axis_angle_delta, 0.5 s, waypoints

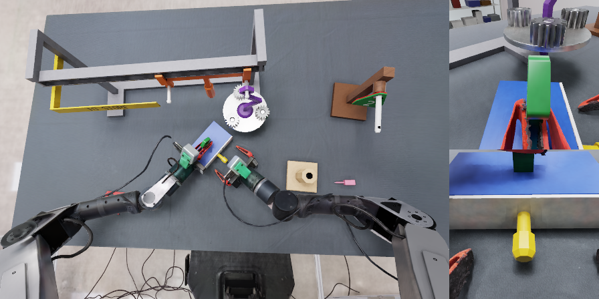R 371 24 10, 60 67 -44, 74 -67 1, 97. L 423 89 67, 72 -65 -24, -67 -74 -2, 10. Camera 304 -8 717, 15 7 -99, -2 -100 -7

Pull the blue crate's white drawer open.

right position: -0.1 1.7 0.5; rotation: 0.75 -0.42 0.50 1.7; gripper: 9.4
left position: 0.0 0.0 0.0; gripper: 0.0
